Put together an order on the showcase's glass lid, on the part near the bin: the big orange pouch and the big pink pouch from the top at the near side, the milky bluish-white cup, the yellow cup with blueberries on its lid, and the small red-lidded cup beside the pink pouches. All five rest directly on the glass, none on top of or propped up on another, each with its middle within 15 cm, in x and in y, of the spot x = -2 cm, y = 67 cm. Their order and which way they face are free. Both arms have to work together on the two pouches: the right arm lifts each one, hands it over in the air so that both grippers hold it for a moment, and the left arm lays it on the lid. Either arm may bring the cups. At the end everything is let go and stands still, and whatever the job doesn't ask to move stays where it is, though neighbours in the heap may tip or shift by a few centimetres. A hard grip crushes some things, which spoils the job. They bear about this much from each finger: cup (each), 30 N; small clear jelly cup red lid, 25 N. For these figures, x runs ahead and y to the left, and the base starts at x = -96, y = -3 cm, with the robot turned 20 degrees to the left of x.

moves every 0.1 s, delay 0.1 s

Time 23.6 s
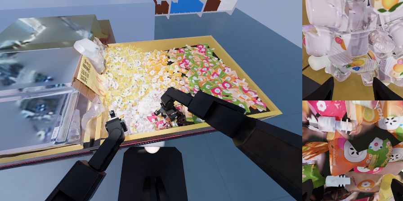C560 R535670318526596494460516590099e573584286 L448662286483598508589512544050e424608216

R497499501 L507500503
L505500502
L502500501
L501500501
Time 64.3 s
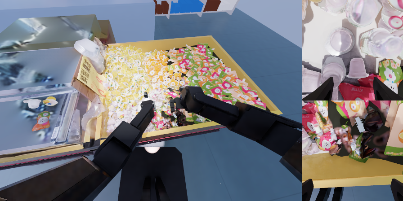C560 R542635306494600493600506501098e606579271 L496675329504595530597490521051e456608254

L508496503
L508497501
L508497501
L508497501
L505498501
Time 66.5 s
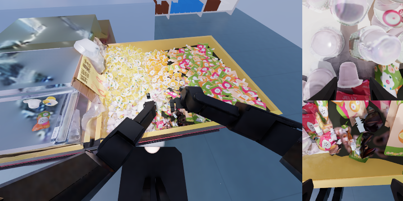C560 R542635306494600493600506501098e606579271 L500681331504595530599492514040e459606259

L497518496e500495510
L496515497e499495511
L492508501500501503500
L491505500
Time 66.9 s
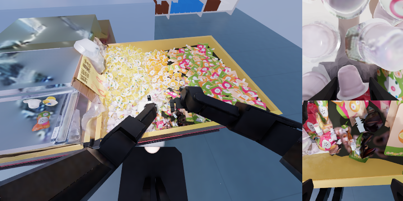C560 R542635306494600493600506501098e606579271 L501686330504596529598491515040e460605262

L494503498
L494502499
L494501500
L494502500
L494501500
L496501499
L497500500
L498500500
L498500500
L498500500
hold
L498500500
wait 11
Re502488510
Re504477520
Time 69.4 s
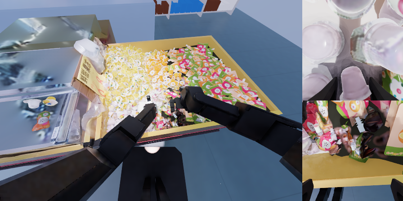C560 R541636306493599492600507500098e606577273 L500687330504596529599492515040e460604263

R504497502e504479517
R502497499
R500501497
R499502497
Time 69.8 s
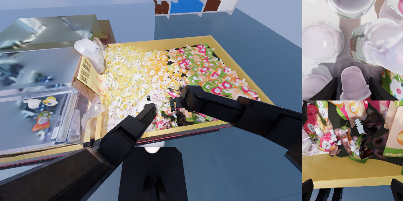C560 R542635307494600493600506501098e607574276 L500687330504596529599492515040e460604263

R500501498
hold
R501498501
R501498502
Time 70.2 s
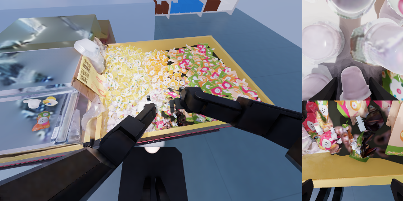C560 R542636306494600492600506501098e607574276 L500687330504596529599492515040e460604263

R501499502
R501500500
hold
Re501488510
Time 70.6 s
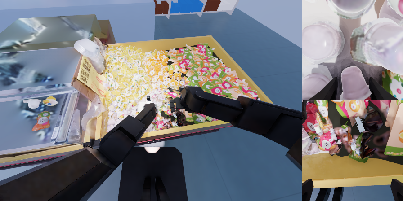C560 R542635306494600493600506501098e607572277 L500687330504596529599492515040e460604263

Re501476519
R503496504
R501498501
R500502498
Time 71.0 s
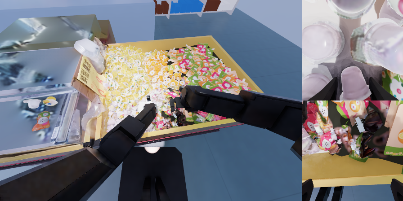C560 R543635306495600492600506501098e607568281 L500687330504596529599492515040e460604263

R499501498
hold
hold
R500498502
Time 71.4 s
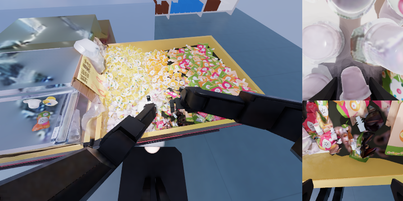C560 R542635306494600492600506501098e607568281 L500687330504596529599492515040e460604263

R501498502
hold
hold
hold
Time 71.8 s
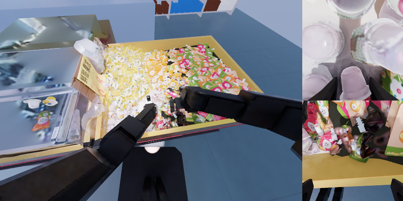C560 R542635306494600493600506501098e607567281 L500687330504596529599492515039e460604263

hold
L500500500500500500495
L500500500500500500495
L500499500500500500492
L501499500500500500492
L501499501500500500492
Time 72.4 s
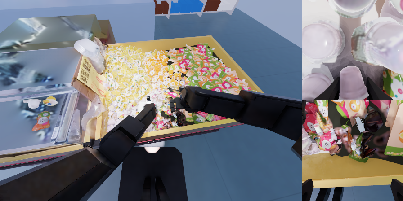C560 R542635306494600493600506501098e607567281 L500687330504596528599492515030e460604263

L501499500500500500492
L501499500500500500495
L501499500500500500495
L501499500500500500506
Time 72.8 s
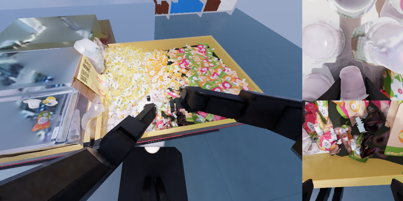C560 R542635306494600493600506501098e607567281 L500687330504596528599492515029e460604263

hold
hold
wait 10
R499500500500500500495 L500491501
R499500500500500500495 L500483501
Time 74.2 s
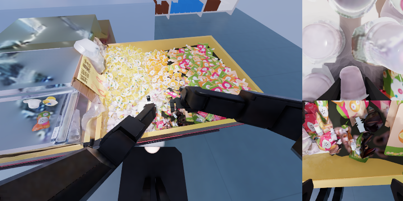C560 R542635306494600493600506501097e607567281 L500686329503596526598492516029e459605262

R500500500500500500491 L501472503505501500500
R499500500500500500491 L498467502509501501500
R499500500500500500491 L495457496513501501500
R499500500500500500491 L493444497516501502500
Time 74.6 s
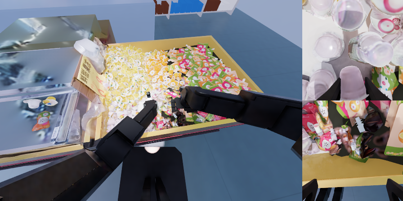C560 R542635306494600493600506501084e607567281 L499672332501593536598493516029e454606258

R499499500500500500491 L483437496517501502500e463505480
R499500500500500500491 L473436493516501502500e457502483
R499500500500500500493 L459442489514501504500
L456449484511500502500
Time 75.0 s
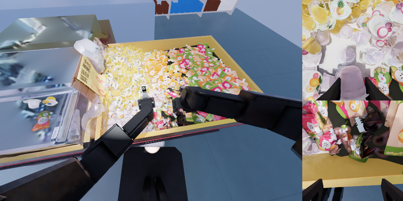C560 R542635306494600493600506501071e607567281 L487648331496584555598495517029e440607251

L456449483511500503500
L455448483511500503500
L456449483511500502500
L454449483511499503500
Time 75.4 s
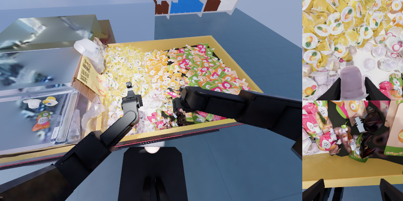C560 R542635306494600493600506501070e607567281 L469628326491574566598497517029e422604245

L451450483511499503500
L448450484511499504500e458482472
L442455484511498504500e456478467
L441460484511497503500
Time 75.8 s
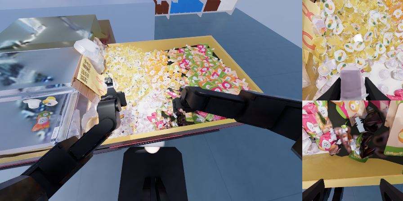C560 R542635306494600493600506501070e607568281 L446608320485561578598499519029e401594235

R495507498500501499500 L436467483506498503500
R489514496500502497500 L434471484501498501500
R474530491499503495500 L429475485499497502500
R464544487499504492500 L429479487498497502500
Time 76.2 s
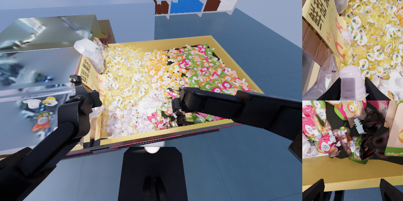C560 R539640306498600495600502496070e600572282 L424600316485561578598497521029e386581223

R459553482498505491500 L427486486497497502500
R460554484499506490500 L426490487497497502500e477454457
R470548486498505490500 L422495487495496503500e485459460
R477541487497504490500 L420499488495494501500
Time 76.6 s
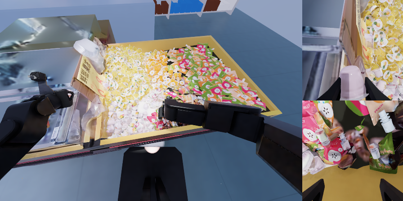C560 R523659300510599493599490490070e580584284 L399597312486565575598497522029e375563209

R486534491497503489500 L418498489495494503500
R486532489495501489500 L419498488494495502500
R489525490496500491500 L419499487494495501500
R493520491496500493500 L417499487495494502500
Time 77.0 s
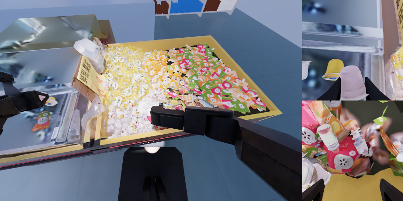C560 R517671297523597489596476489070e564589283 L371596309484570570597498524029e372552200

R499512494497501496500 L419501487494494501500e495484498
R500505497 L420503487494494500500e494485506
R499502497 L430511491489495498500
R498501497 L440518494483496497500
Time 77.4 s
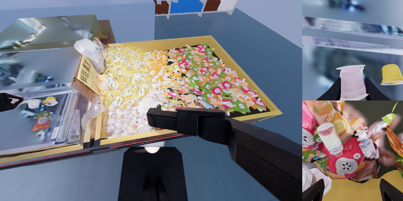C560 R517673297526596487595472489070e559590283 L341600305484579560596498529029e368544205

R497501496 L459520502483498497500
R497501496e498505494 L472525501483498497500
R497501497e499505494 L484523499487499498500
R497501497 L487516498492499500500e499503517
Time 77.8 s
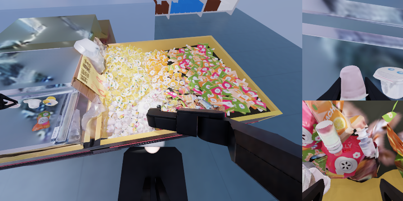C560 R517674295527595486595472490070e559591282 L333609306486589544595500530029e365538215

R499498502 L493512499497499500500e501508507
R499498503 L496512500
R499498502 L501513496
R500498502 L502509496
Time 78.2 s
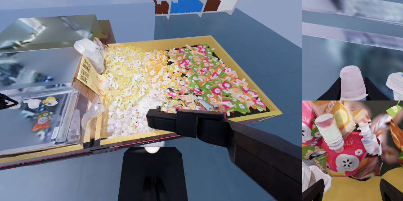C560 R517674295527595485595472489070e558592281 L330611306486590542595501531029e365538219

L502505498
L502504498
L502504498
L502504498
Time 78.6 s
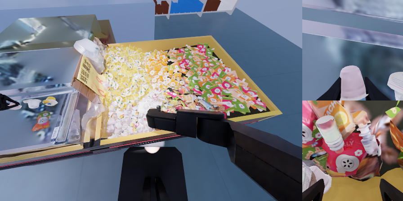C560 R517674295527595486595472489070e558592281 L330611306486590542595501531029e365539219

L502504498
L501504498
L501503498
hold
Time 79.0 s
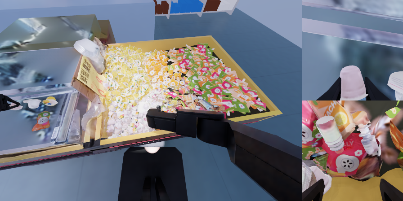C560 R517674295527595486595472489070e558592281 L331612306486590542595500531029e365539219

hold
hold
R500507499498499497500 L500499500500500500518
R500513499497499494500 L500500500500500500518
R499516499498500493500 L500499500500500500512
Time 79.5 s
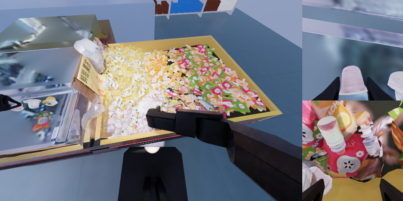C560 R516676296529594484595470490070e556592281 L331612306486590542595500531044e365539219

R500516498499500494500
R503515497499501495500 L500492499
R503515493499501496500 L501485498
R501512492 L502471495
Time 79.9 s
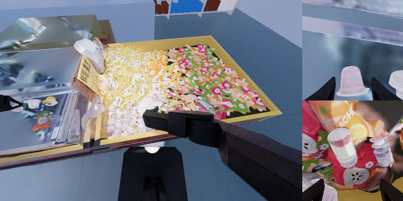C560 R516681297534593485593464491070e548592280 L331613304486591540595500531046e365538217

R500510492 L504455498
R500507493 L510449498503502502500
R501505493 L520454498506502502500
R501504493 L530471494507503501500
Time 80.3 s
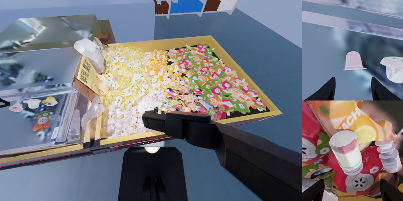C560 R515683296535592485593463491070e546593279 L333596301484590542595502532046e366536209

R501503493 L534489488506502499500
R501503493 L526494490504502500500
R501503493 L519490497503502500500
R501503494 L509490501
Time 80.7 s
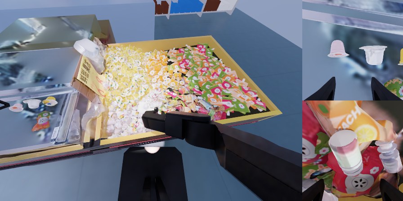C560 R515683296535592485593463491070e546593279 L343595296486588546595499531046e368541199

R500502494 L504494502e502504497
R500502495 L501497500e502503498
R500502495 L501497501
R500502495 L501495503
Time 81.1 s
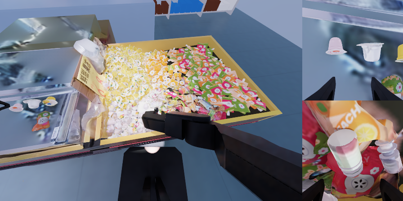C560 R516683296535592485592463491070e546593279 L343595295486588545595499531046e369542198

R500501495 L501494503
R500501495 L501495503
R500502495 L501495503
R500501496 L501497502
R500501495 L500497502
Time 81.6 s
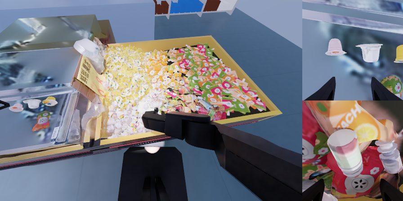C560 R516683296535592485592463491070e546593279 L344594296486588546595499531046e369542198

R500501496 L500498501
R500501496
R500501495
R500501496
R500501496
R500500494
R500498493
R500500493
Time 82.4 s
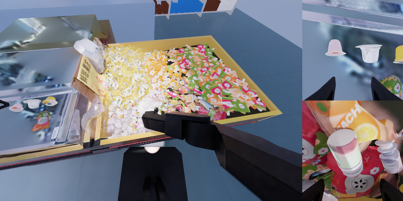C560 R516683296536592484592462490070e546593279 L344594296486587546595499531046e369542198

R499502495
R499502496
R501502497
R500501496
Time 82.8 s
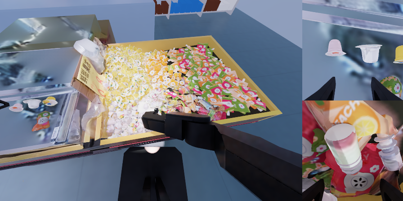C560 R516683295536592485592463490070e546593279 L344594296486587546595499531046e369542198

R500501496
R500501496
R500501496
R500501496
R501501497
R501501496499499500494
R501501496499499500494
R501501497499500500489
R501501498499500500489
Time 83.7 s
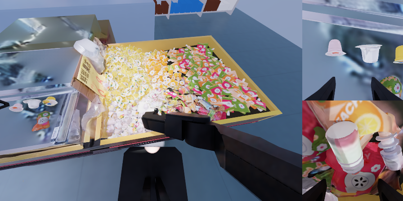C560 R515684295535592484592463491061e546593279 L344594296486587546595499531046e369542198

R501501499500500500489
R501500499500500500489
R501500498500500500489
R501500499500500500489
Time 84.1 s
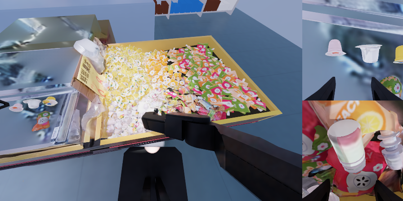C560 R515684294535592484592463491054e546594278 L344594296486587546595499531046e369542198

R500500499500500500489
R500500499500500500494
R501500499500500500494
R500500499500500500494
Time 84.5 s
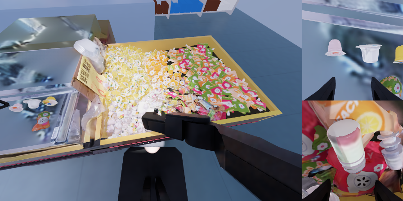C560 R515684294535592484592463491054e546594278 L344594296486587546595499531046e369542198

R500500499500500500505
R501494499500500501500 L509500500501501501540
R501489499499500502500 L518501501502502501540
R503484502500500503500 L538503500502505500539
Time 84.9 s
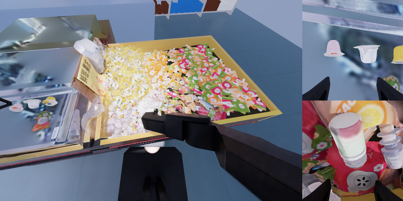C560 R514683292533592482593465491054e548594279 L347593297486586548596500529079e370543197

R504480509502499503500 L551508498502506500520
R503475513505499508500 L567509499503508501509
R503470518507500511500 L576511499503510500500
R503470518508498512500 L582512499503511499500e510523495
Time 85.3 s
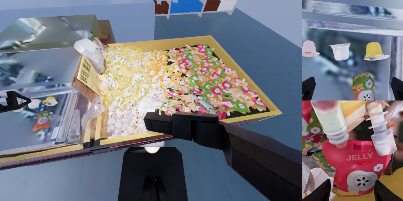C560 R516676291525595484596473491054e557593279 L367593298487583555597500523098e372548195

R501471520511495511500 L580511499503511500500e509525500
R497466524516490512500 L579509501504509493500
R495462525519487514500 L573509500502508488500
R494458524521485515500e540496492 L561509500501504479500
